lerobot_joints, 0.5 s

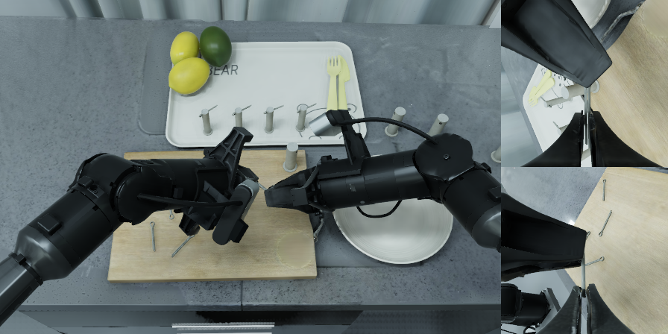R joints 20 90 -67 66 60 -43, 289 -12 153, 8 86 -50, 56 -45 -70, 3. L joints -34 82 -70 -21 38 110, 308 28 158, 45 -56 -69, -54 45 -71, 3. Camera 5 11 705, 51 2 -86, 3 -100 -1
{"right_j1.pos": 20.0, "right_j2.pos": 90.4, "right_j3.pos": -66.8, "right_j4.pos": 66.5, "right_j5.pos": 60.4, "right_j6.pos": -43.2, "right_grip.pos": 3, "left_j1.pos": -34.0, "left_j2.pos": 81.6, "left_j3.pos": -69.6, "left_j4.pos": -21.1, "left_j5.pos": 38.2, "left_j6.pos": 110.5, "left_grip.pos": 3}

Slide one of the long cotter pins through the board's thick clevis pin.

{"right_j1.pos": 20.0, "right_j2.pos": 90.4, "right_j3.pos": -66.8, "right_j4.pos": 66.5, "right_j5.pos": 60.4, "right_j6.pos": -43.1, "right_grip.pos": 0, "left_j1.pos": -34.0, "left_j2.pos": 81.6, "left_j3.pos": -69.6, "left_j4.pos": -21.1, "left_j5.pos": 38.2, "left_j6.pos": 110.5, "left_grip.pos": 14}
